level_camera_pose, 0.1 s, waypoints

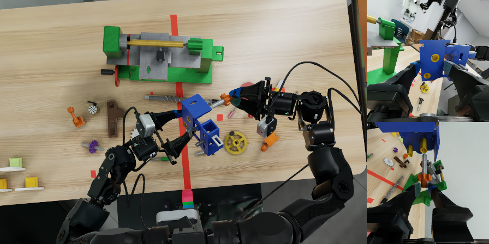R 121 1210 164, -98 15 15, -5 -84 54, 15. L 11 1197 102, 86 -3 51, 44 -47 -77, 51. Camera 1470, 0 100 8, 100 0 0
R530803291402515515495416554015 L503799275586497551544453423051

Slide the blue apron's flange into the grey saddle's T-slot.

R529803290402515514495416554000 L503799275586497550543454423011
